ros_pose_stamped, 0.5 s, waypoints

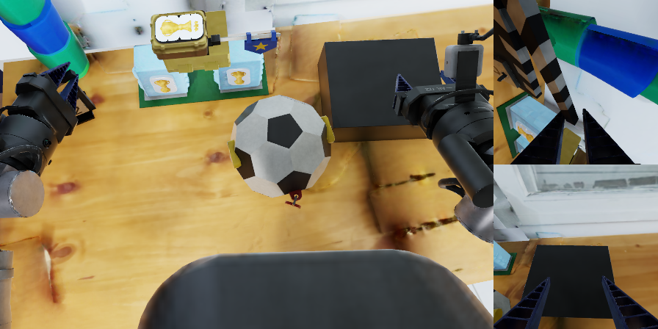R 458 -299 220, 83 4 -55, 5 -100 1, 71. L 520 311 156, 89 -12 -43, 45 26 85, 26. Camera 139 2 888, 26 -1 -97, -4 -100 0
right_pose: {position: {x: 0.4584, y: -0.2993, z: 0.2200}, orientation: {x: -0.880, y: -0.026, z: -0.474, w: 0.009}}
right_gripper: {position: 0.0707}
left_pose: {position: {x: 0.5196, y: 0.3107, z: 0.1556}, orientation: {x: 0.539, y: 0.653, z: 0.281, w: 0.452}}
left_gripper: {position: 0.0259}

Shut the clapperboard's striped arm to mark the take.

right_pose: {position: {x: 0.4583, y: -0.2981, z: 0.2191}, orientation: {x: -0.879, y: -0.026, z: -0.476, w: 0.012}}
right_gripper: {position: 0.0716}
left_pose: {position: {x: 0.5214, y: 0.3047, z: 0.1276}, orientation: {x: 0.588, y: 0.641, z: 0.320, w: 0.375}}
